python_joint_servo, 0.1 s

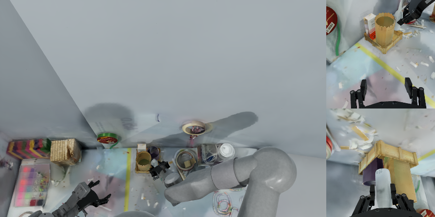R joints 98 22 -133 -115 -55 7 44, 396 1 104, 52 31 -80, -51 86 1, 28. L joints -76 104 127 -129 -50 -6 -8, 279 224 149, 59 -59 -56, -71 -71 0, 70. Camera 71 -50 1278, 46 2 -89, 1 -100 -2
right.servo_j([1.708, 0.383, -2.325, -2.003, -0.956, 0.121, 0.764])
right.gripper.move(0.028)
left.servo_j([-1.329, 1.824, 2.223, -2.256, -0.867, -0.113, -0.134])
left.gripper.move(0.070)

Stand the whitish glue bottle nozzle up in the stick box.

right.servo_j([1.693, 0.378, -2.318, -1.981, -0.944, 0.108, 0.759])
right.gripper.move(0.000)
